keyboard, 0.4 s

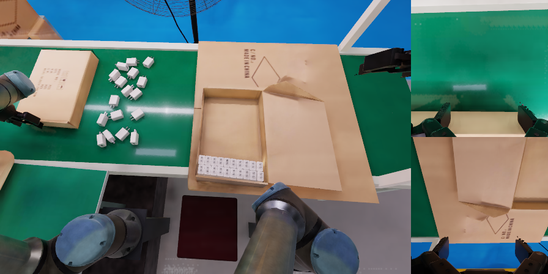R 367 351 287, 0 87 49, -100 -2 5, 88. L -736 738 350, -1 100 0, -100 -1 10, 88. Camera 778, -2 93 37, 100 2 0

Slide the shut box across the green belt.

L> d2 r2 w50
